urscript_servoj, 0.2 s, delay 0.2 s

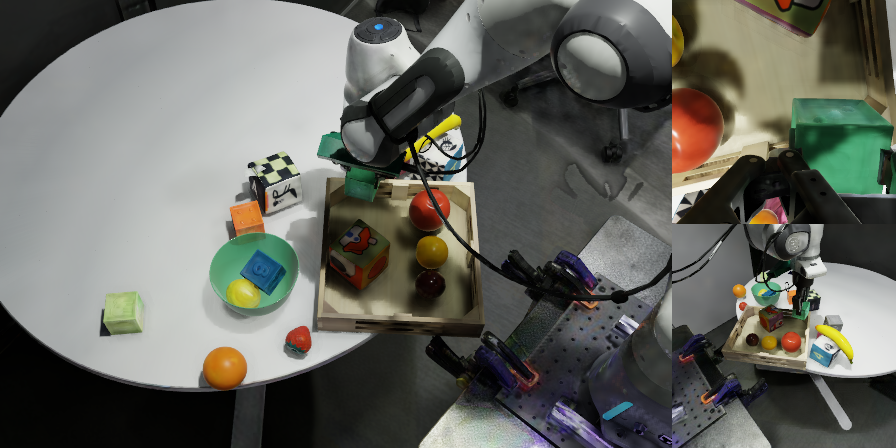R joints -3 27 0 -124 2 153 62, 568 -28 108, 2 2 -100, 91 41 3, 48. Camera 85 590 1110, 37 -42 -83, -75 -66 0
servoj([-0.0448, 0.4689, -0.0075, -2.1638, 0.0421, 2.6673, 1.0770])
rq_move(116)

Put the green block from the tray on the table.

servoj([-0.1140, 0.5663, 0.0167, -1.9367, -0.0066, 2.5137, 0.8281])
rq_move(230)
